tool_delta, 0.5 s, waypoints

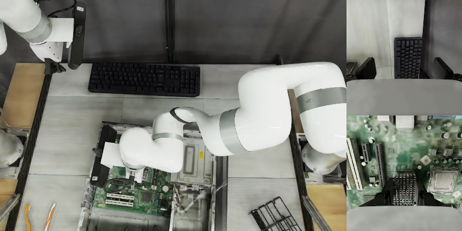R -112 920 238, -11 99 2, 10 -1 99, 36. L -330 713 543, 0 96 26, 1 -26 96, 88. Camera 973, 1 90 43, 100 -1 0

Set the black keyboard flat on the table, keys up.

R502501507500494500464 L500500500500500500501
